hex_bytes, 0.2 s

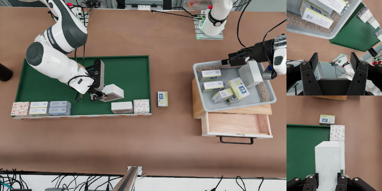R -183 755 271, 39 92 1, 6 -2 -100, 35. L 360 651 382, -61 76 23, -68 -36 -63, 68. Camera 1071, 0 95 32, 100 0 0

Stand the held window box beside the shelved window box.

6748688A78075D5835FE893459175A9F399B9D73AE
